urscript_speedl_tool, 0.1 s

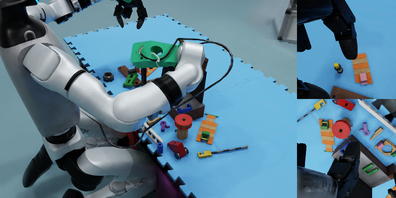R 43 439 580, -19 94 -28, -21 24 95, 89, tips -3 32 126, -5 135 121, -42 46 51. L -66 447 998, -2 86 -50, -91 -22 -34, 51, tips -7 -58 130, -10 -118 125, -46 -48 60. Camera 655, 0 62 79, 100 0 0

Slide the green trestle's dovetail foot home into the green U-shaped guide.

speedl(in_tool([0.000, 0.000, 0.000, 0.00, 0.00, 0.00]), a=5) # right
rq_move(0) # right
set_thumb([0.000, 0.000, 0.000]) # right
set_index([0.000, 0.000, 0.000]) # right
set_middle([0.000, 0.000, 0.000]) # right
speedl(in_tool([-0.060, -0.045, 0.063, 0.24, -0.58, 0.24]), a=5) # left
rq_move(129) # left
set_thumb([0.000, 0.000, 0.000]) # left
set_index([0.000, 0.000, 0.000]) # left
set_middle([0.000, 0.000, 0.000]) # left
